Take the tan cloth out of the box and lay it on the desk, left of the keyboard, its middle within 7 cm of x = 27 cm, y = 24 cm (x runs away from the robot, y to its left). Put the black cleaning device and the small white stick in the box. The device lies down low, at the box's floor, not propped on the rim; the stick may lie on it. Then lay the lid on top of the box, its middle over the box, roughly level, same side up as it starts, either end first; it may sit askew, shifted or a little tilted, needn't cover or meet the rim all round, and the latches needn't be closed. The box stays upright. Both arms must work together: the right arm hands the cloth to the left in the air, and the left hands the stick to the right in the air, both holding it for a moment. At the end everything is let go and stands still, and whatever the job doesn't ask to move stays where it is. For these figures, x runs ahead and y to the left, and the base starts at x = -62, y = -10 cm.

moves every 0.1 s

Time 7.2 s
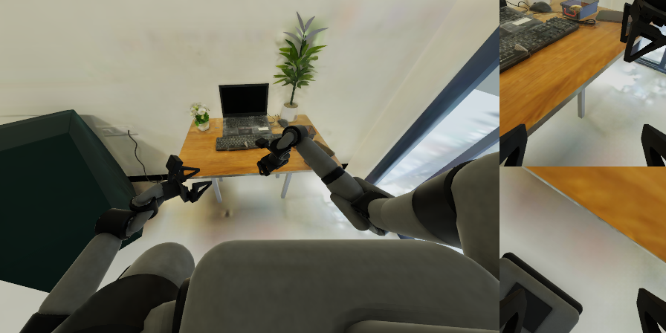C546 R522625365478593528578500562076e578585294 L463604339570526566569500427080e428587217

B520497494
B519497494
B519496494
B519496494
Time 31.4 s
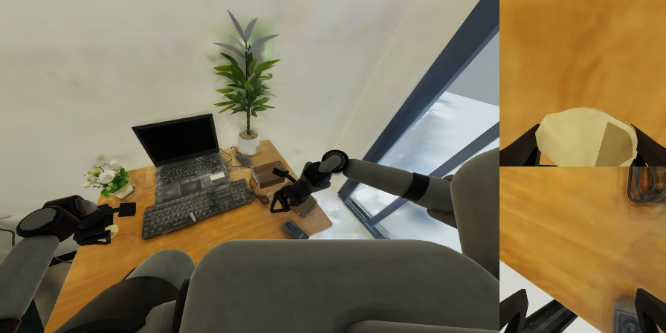C546 R522621316447584489568549554074e607554278 L376632299489599491547498412058e417577219

R518501495505499487500 L490528500
R520502497505500485500 L497527502
R518502495505500485500e484435515 L498522501e505511505
R517498501507499486500 L497508504e507512505
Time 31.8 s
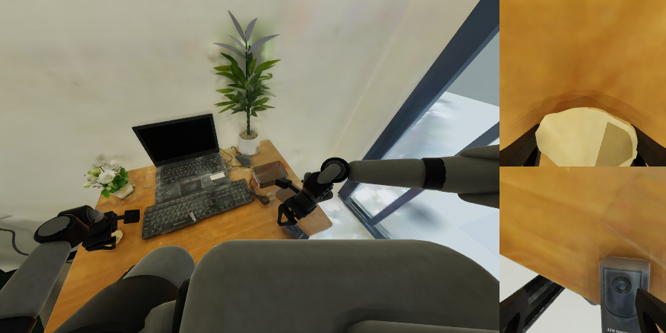C546 R529625309465593490575535556074e603534282 L374642299488599492547499412058e418579220

R512495503508498487500 L499500504
R512497500507498487500e462441517 L500499501500500500522
R513498498506498486500 L500499500500501500522
R510496502507498487500 L500490500500501500516
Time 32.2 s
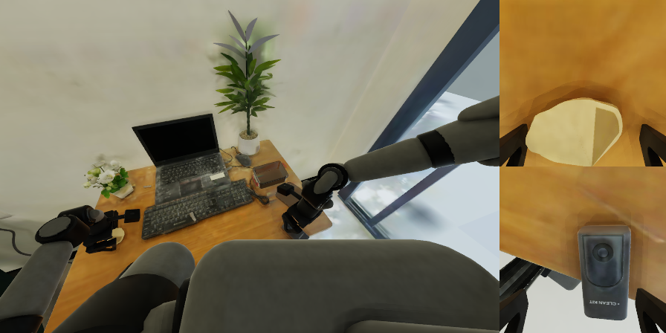C546 R535626304482598494579517558074e590514288 L374642299488599493547500412078e419581220

R508499498506497488500 L500481500e505504500
R507499498505497490500 L500477500e505504500
R502498503504498494500 L502480501
R502498503503499496500 L501482501
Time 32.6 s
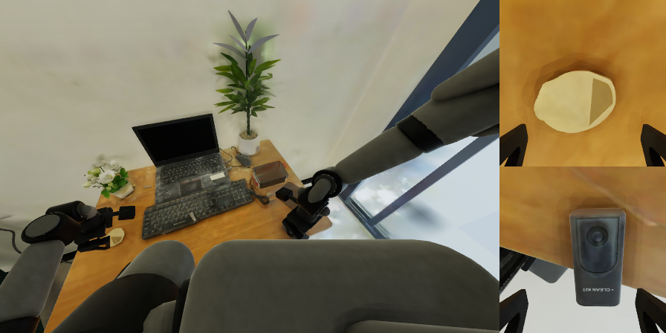C546 R537627302494600498579506561074e576505292 L373635299487599493547500412079e420582220

R504499501502500497500 L502485501
R503499502502500497500 L502488501
R500498503 L502493501
R500498502 L503493501
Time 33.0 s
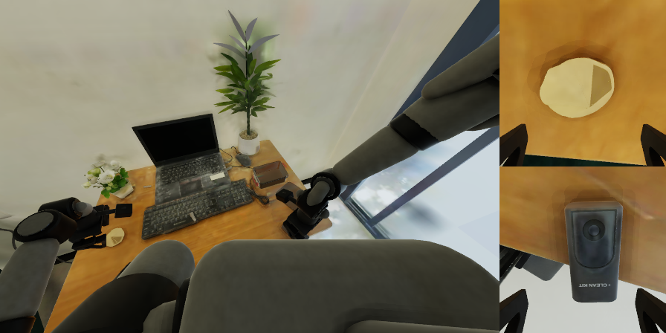C546 R538627301497600499579503562074e572503293 L373632299487599493547500412079e420582220

R501499502501500499500 L503492501
R502499501501500498500 L502490501
R501499501502500498500 L502490501
R501498502 L503492501
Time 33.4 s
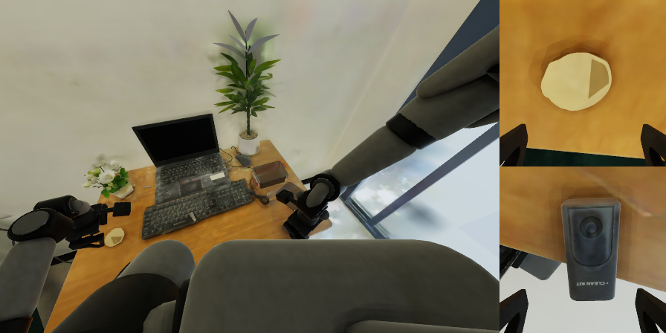C546 R539628301499600499579501562074e570503293 L373629299487599493547500412079e420582220

R501498503 L503495502
R500498502 L503497501
R500498502 L502497501
R499498502 L502497501
R499498502 L502497501
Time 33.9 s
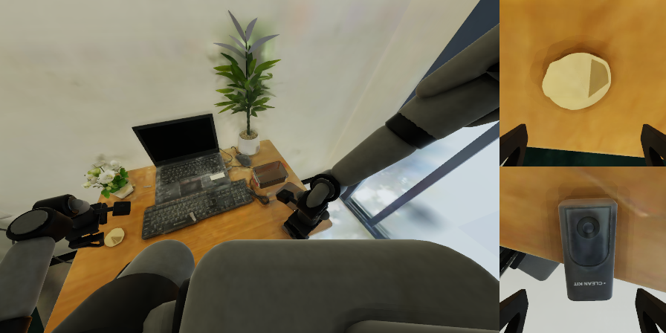C546 R539627301499600500579501562074e570502293 L373629299487599493547500412079e420582220

R499498501 L501498501
L501498501
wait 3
R500507504500499499500 L504498510500502500460
R501514507500498499500 L507498521500504500460
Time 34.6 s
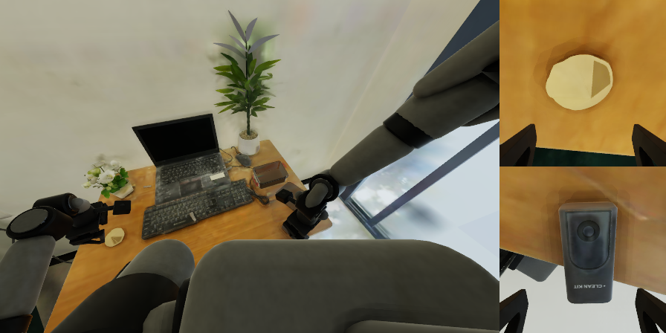C546 R539628303500600501578500562074e569503294 L374628301487599493546500411056e419581221

R502518506 L511498532499506501463
R502517500499498500500 L512497536500506502484
R500515499 L510495535500506502500
R500512500 L508494535501507502500e482480522
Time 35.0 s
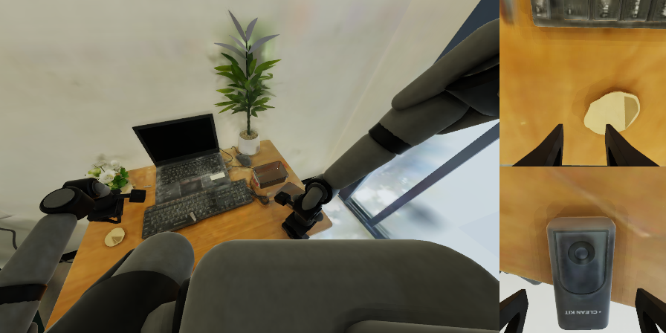C546 R539634304500600501577500563074e567508297 L380628314487599493537498407029e414578229

R501511499 L507495537501507502500e480476525
R501511499 L508497537501506502500
R501507500 L505498523501503502500
R501506500 L501497525501503502500
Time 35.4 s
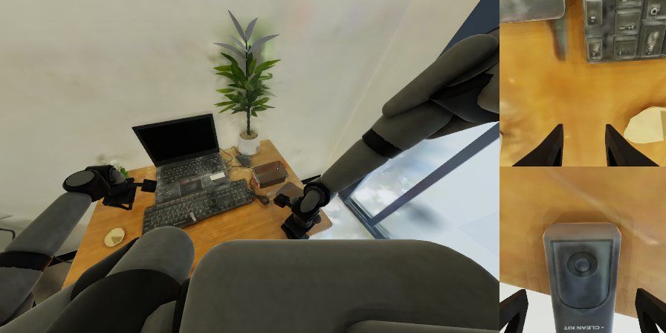C546 R539637304500600500577500563074e567511299 L383627325485599494529498404029e408570239

R501507500 L501500532501504501500e484467531
R501509500 L501499540501506501500e482454541
R501506499 L496493527502503503500
R501503499 L492494527502502503500
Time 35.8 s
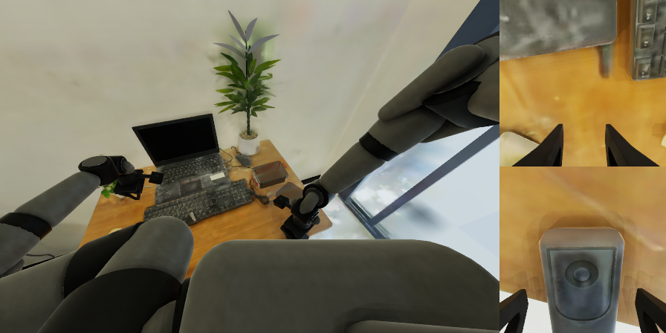C546 R539640304499600500577501563074e567513300 L385628337485599495522498403029e404559251

R501501499 L490502532501502502500
L486499537501503502500e507497536
L490485541506503502500
R501501500501500499460 L498488536505502500500
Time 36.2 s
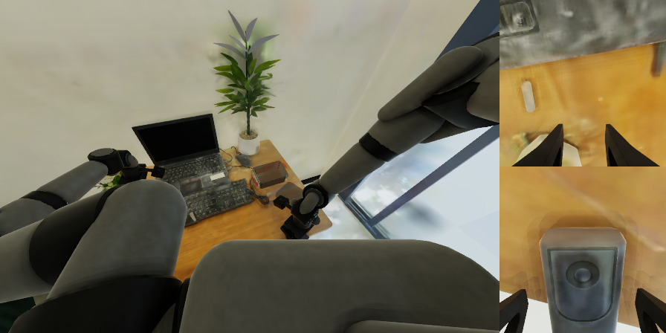C546 R539640303499600500577501564068e567513300 L381629348483598496519500402029e405557262

R501500500501500499460 L495501522
R501501500500500499460 L493512518500501500500e512510522
R501502500500501500460 L498512515e511504520
R500501499500501500460 L496504516
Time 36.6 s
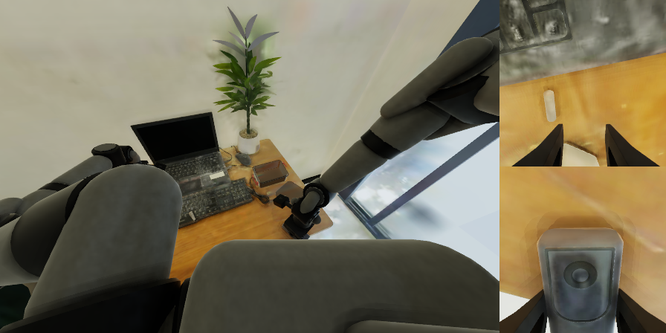C545 R540637302500600501576500565045e568511298 L381629350484599494519498402029e410557266

R501501499500500500460 L494497515503501502500
L497502509
L498507506e508499511
L497509506e508498513
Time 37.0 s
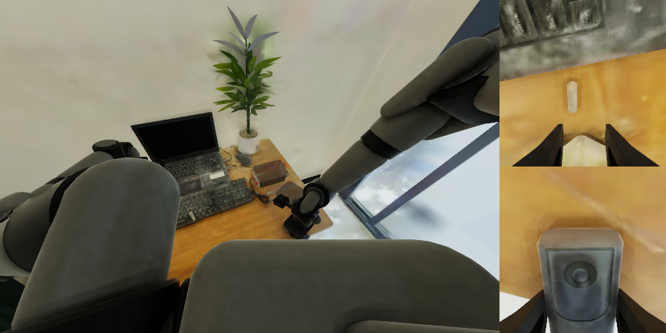C545 R540637302500600501576500565045e568511298 L380629353483599495518498402029e412557270

L497504509
L496500512502501501500
L496502508
L498505503
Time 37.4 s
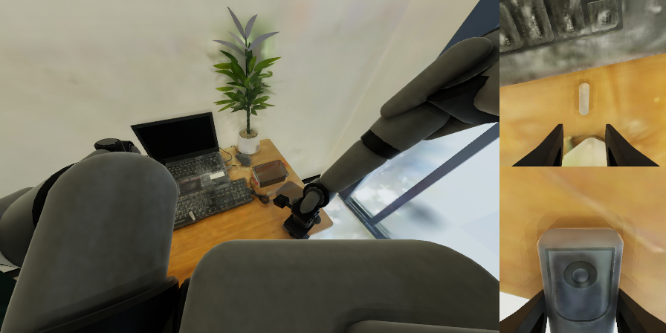C545 R540637302500600501576500565045e568511298 L379629356484599496517499402029e413557273

L498504502e505500504
L498502502e504499503
L498502501
L498503500
